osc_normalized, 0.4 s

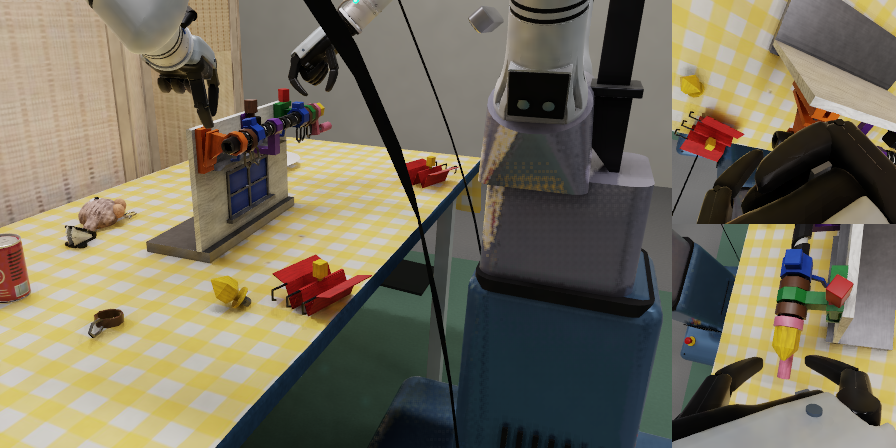R 442 -188 228, -30 50 -81, 95 17 -25, 37, tips -7 71 134, -6 129 141, -14 89 85, -32 88 81, -51 93 79. L 438 182 237, -20 -33 -92, 44 -87 21, 34, tips 14 68 134, 15 124 141, 20 86 84, 37 87 77, 55 94 72. Camera -49 878 391, 36 -86 -35, -92 -39 0

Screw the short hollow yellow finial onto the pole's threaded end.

[0.000, 0.000, 0.000, 0.000, 0.000, 0.000, 0.18, 0.000, 0.000, 0.000, 0.000, 0.000, 0.000, 0.000, 0.000, 0.000, 0.000, 0.000, 0.000, 0.000, 0.000, 0.000, 0.017, -0.073, 0.010, 0.078, -0.378, -0.212, 0.42, 0.000, 0.000, 0.000, 0.000, 0.000, 0.000, 0.000, 0.000, 0.000, 0.000, 0.000, 0.000, 0.000, 0.000, 0.000]
